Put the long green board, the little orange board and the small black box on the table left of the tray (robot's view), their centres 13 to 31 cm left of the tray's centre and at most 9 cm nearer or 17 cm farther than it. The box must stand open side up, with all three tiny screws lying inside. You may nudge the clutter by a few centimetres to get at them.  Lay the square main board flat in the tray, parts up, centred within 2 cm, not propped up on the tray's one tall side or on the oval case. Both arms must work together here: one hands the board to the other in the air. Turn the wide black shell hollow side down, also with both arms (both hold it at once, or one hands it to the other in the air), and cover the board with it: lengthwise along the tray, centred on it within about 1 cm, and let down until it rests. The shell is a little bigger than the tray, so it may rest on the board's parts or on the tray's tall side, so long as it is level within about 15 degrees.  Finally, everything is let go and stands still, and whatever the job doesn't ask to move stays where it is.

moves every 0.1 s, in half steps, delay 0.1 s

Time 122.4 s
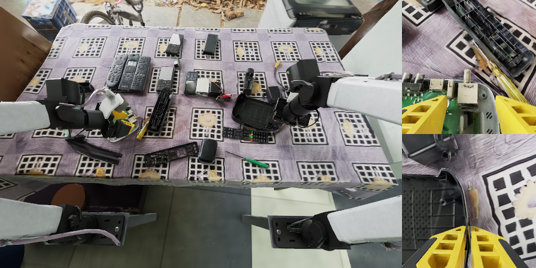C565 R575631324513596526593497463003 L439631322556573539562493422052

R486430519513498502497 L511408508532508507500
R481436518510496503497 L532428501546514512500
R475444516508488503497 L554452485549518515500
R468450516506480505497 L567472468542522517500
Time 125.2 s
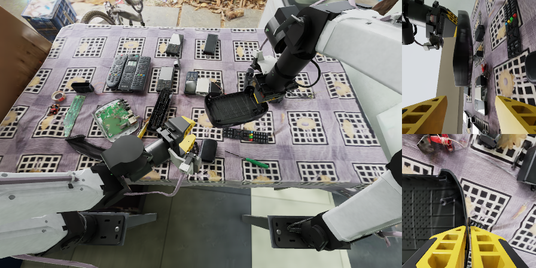C565 R549609329492599510596504529003 L498607302574519565500596472052

R470498500498490506497 L520484523508494499500
R470498503500490507497 L520482523508494499500
R474498501500492507497 L516480519508494499500
R477498500500494507497 L511480516507494498500
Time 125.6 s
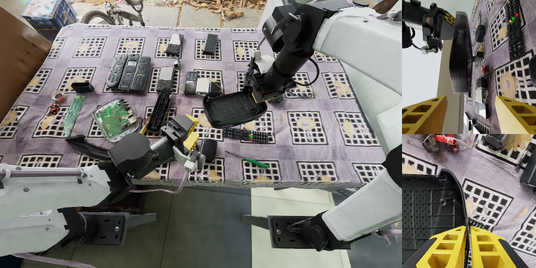C565 R548609329492599509595505531003 L500607303574519565499596472052

R479500502498496506497 L508480513507494498500
R479500502500496507497 L508480513507494498500
R479500502500496507497 L508480513507494498500
R483500500501496506497 L508480513507494498500
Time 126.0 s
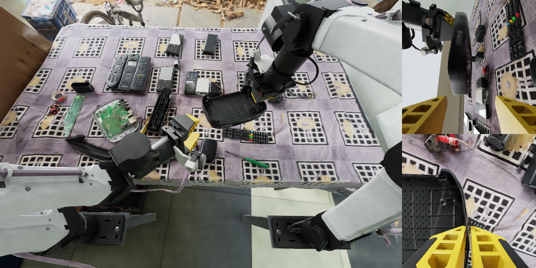C565 R547609329491599508594506532003 L500607304574519565500596472052

R489500502 L506484512506496499500
R493500502 L502492507
L502496504
hold
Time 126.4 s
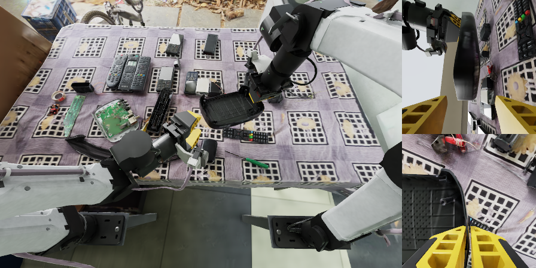C565 R545609328489599508594508534003 L501604305573516567501597475052

hold
hold
hold
hold
L510502513499500502520
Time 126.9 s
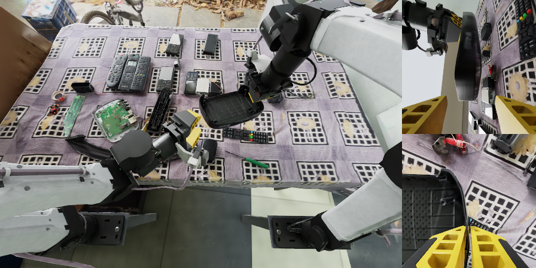C565 R545609329488599509594508534003 L501604305572516567501597476052

L521502526499500502520
L517502520500500500510
L514504521
L514506521
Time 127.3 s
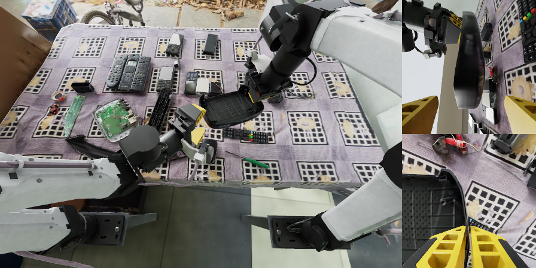C565 R545609329488599509594508534003 L505605308572517567500597475072

L516500525
L508498516
L508500513
L508502513
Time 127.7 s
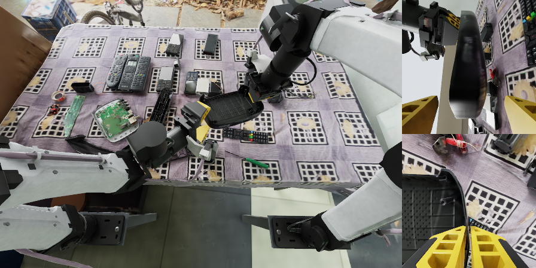C565 R545609329488599509594508534003 L508605311572517567500597475072

L509502514
L509500514
L508502516
L506502515
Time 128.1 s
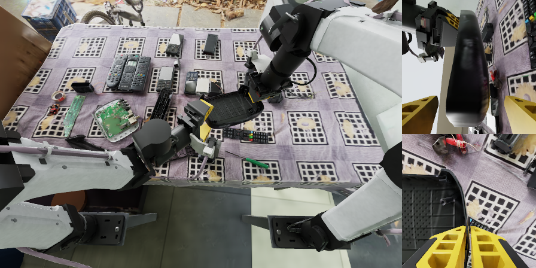C565 R545609329488599509594508534003 L510605312572517567500597475072

L503502510
L498500506
L496502505
L496502505
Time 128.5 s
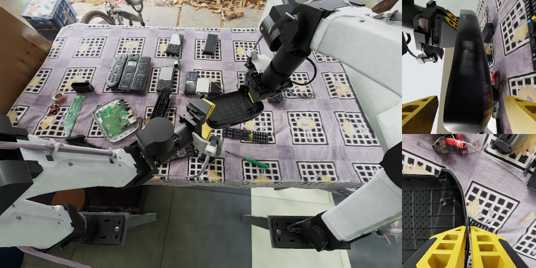C565 R545609329488599509594508534003 L511606313572517567500597475072

L496502505
L496500505
L498498503
hold
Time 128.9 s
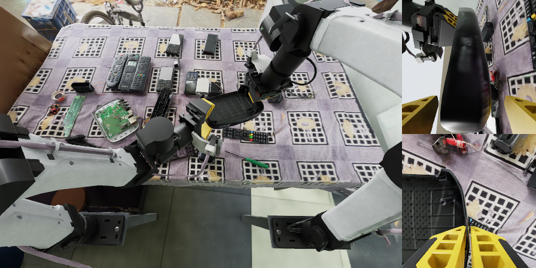C565 R545609329488599509594508534003 L510606314572517567500597475072

hold
hold
L499498502500500500460
L500500500500500500460
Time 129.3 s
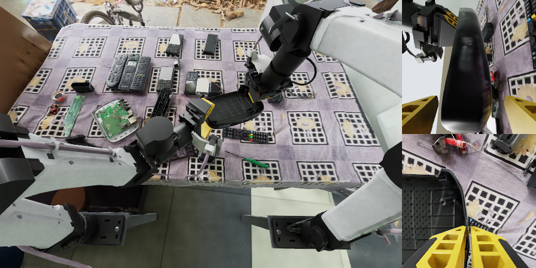C565 R545609329488599509594508534003 L510606314572517567500597475062

L500498500500500500460
L498500499500500500467
L498502499500500500469
L498502499500500500470
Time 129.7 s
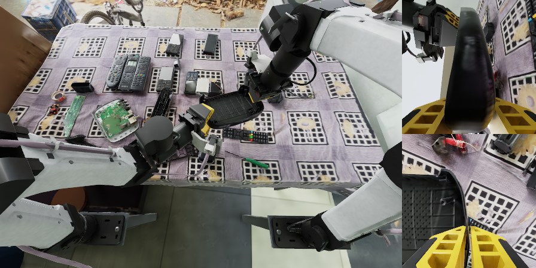C565 R545609329489599509594508534003 L510606314572517567500597475032

L498502499500500500470
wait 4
R500500500499500502519
R500500500499500502519
R500500500499500502513
hold
